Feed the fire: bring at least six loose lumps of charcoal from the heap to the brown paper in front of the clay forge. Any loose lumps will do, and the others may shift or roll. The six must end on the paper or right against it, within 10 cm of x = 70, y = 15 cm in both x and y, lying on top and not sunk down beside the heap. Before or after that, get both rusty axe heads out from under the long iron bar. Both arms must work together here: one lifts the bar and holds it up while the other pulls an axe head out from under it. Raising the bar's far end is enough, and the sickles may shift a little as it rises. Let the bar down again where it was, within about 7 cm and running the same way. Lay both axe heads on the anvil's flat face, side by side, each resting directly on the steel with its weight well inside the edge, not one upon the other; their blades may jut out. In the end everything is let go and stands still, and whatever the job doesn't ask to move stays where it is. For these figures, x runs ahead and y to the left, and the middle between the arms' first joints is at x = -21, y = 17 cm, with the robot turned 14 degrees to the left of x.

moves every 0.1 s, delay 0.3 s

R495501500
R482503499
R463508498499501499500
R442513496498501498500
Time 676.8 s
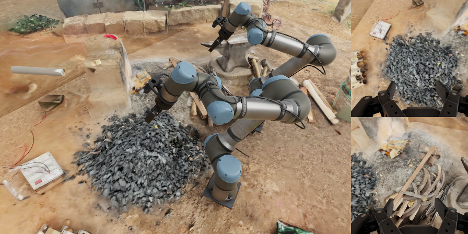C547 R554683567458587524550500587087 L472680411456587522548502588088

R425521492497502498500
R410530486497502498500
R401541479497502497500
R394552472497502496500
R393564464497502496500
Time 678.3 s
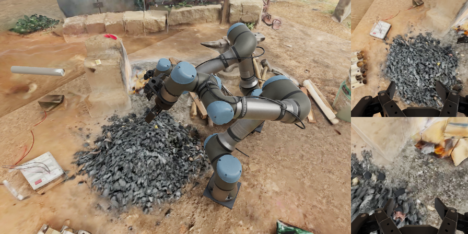C547 R456755526471594520557500582087 L472680411456587522548502588088

R497503497
hold
hold
hold
hold
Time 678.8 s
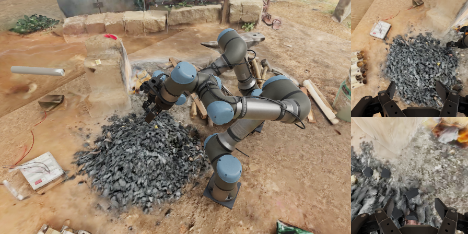C547 R451767519472594520558500582087 L472680411456587522548502588088

R499504500500496500470
R498507500500491500470
R497509501500488500470
R498508502500490499487
R498508502500491499500
R499507502500492500500
R498506502500492500500
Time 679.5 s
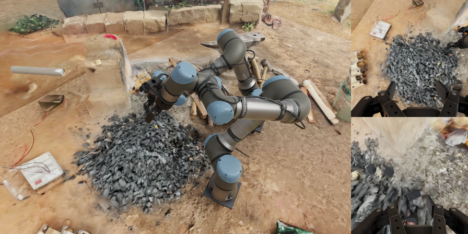C547 R449769519470594517549500587057 L472680411456587522548502588088

R499506502500493500500
R499506502500494500500
R498505502500494500500
R500505502500496500500
R500504502500496500500
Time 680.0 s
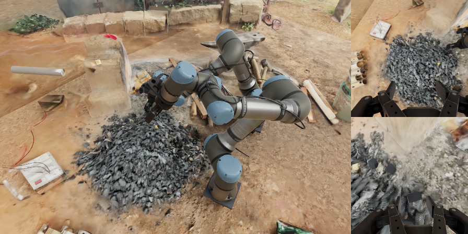C547 R449771519468594513538500593057 L472680411456587522548502588088

R499503501500496500500
R500504501500496499500
R500504501500496499500
R499503502500497500500
R499503502500496500500
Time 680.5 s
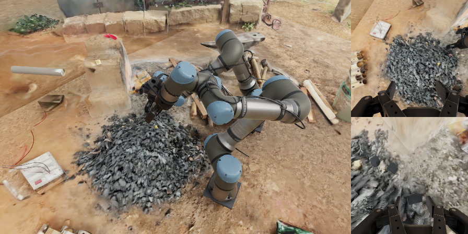C547 R448773519467594511531500595057 L472680411456587522548502588088

R499503501500497500500
R499503501500496500500
R499503501500497500500
R499503502499496500500
R499502501499497500500
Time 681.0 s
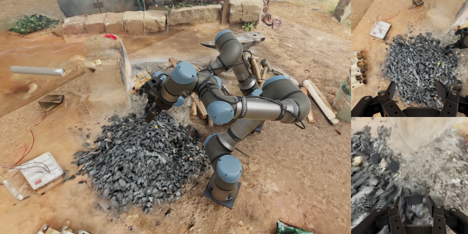C547 R448774519467594509525499597057 L472680411456587522548502588088

R499502502500496500500
R499502501
hold
hold
hold
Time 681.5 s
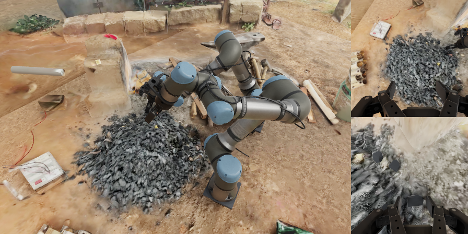C547 R447775519467594507520500598057 L472680411456587522548502588088

hold
R500500501500501501460
R500500501500500501460
R501500500500500500460
R501499500500500499460
R501499500499500499464
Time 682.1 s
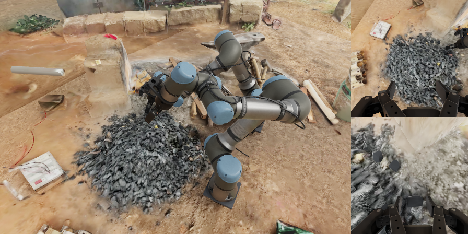C547 R447776520467594507520500598048 L472680411456587522548502588088

R500499500500500500464
R500493500500500501464
R500488500
R497472512500502500490
R495460525500503500490
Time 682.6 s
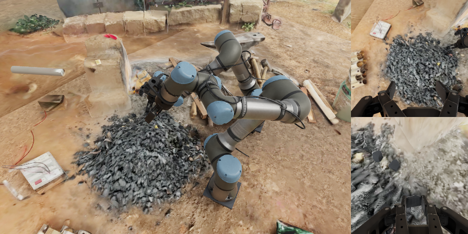C547 R447775520467594507519500598035 L472680411456587522548502588088

R490454542499505500490
R491460548499506500490
R489464553500507500490
R490464552500507501490
R489463552500507501490
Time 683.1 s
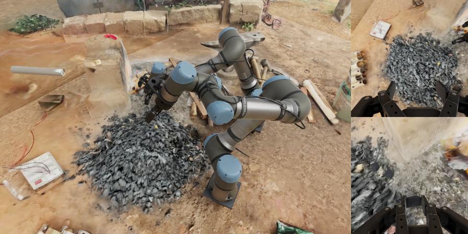C547 R445762530467594508524500597035 L472680411456587522548502588088

R489464553500507500490
R489465553500507500490
R490467553500507500490
R494478534500505500490
R497491515
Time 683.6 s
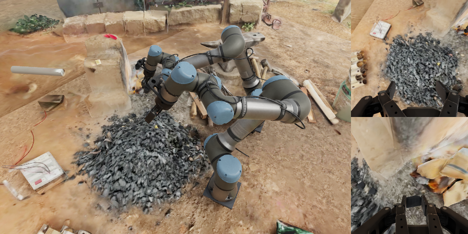C547 R440746553468594512534500594035 L472680411456587522548502588088

hold
hold
hold
hold
hold
